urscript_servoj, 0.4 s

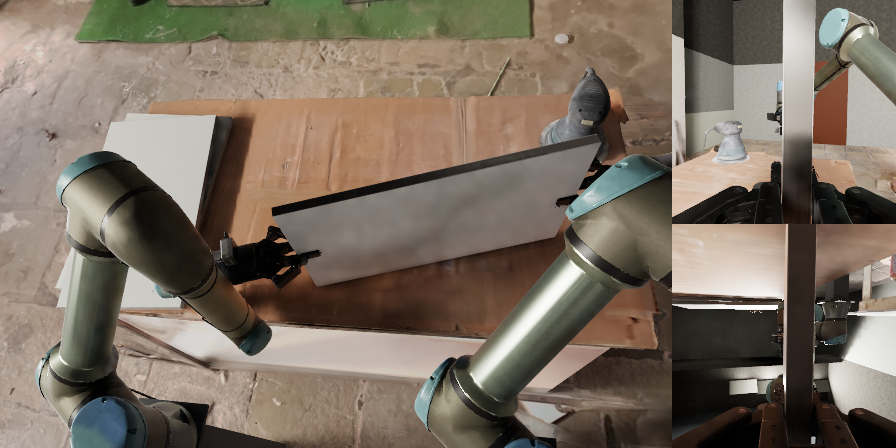R joints 47 -44 72 -28 -58 -179, 499 -437 190, -26 97 -1, -97 -26 0, 20. L joints 54 -45 137 -274 -129 180, 374 38 184, 25 -97 2, -97 -25 0, 20. Camera -9 -195 1073, 43 19 -88, 11 -98 -16
servoj([0.8210, -0.7765, 1.2507, -0.4882, -1.0065, -3.1240]) # right
rq_move(197) # right
servoj([0.9485, -0.7890, 2.3991, -4.7815, -2.2585, 3.1419]) # left
rq_move(198) # left

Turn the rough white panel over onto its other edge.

servoj([0.8214, -0.7741, 1.2505, -0.4900, -1.0069, -3.1240]) # right
rq_move(255) # right
servoj([0.9478, -0.7856, 2.3972, -4.7859, -2.2583, 3.1419]) # left
rq_move(255) # left
